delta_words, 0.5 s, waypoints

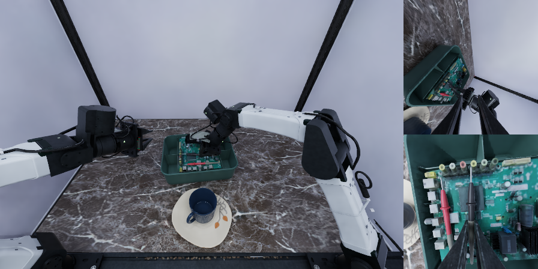R -5 484 443, -53 85 0, 0 0 100, 11. L -187 354 416, 44 46 77, 10 -88 47, 26. Camera 578, -1 65 76, 100 1 0

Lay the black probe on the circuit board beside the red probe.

R up 6 away 1 tipaway 1 open 15 L right 0 open 1
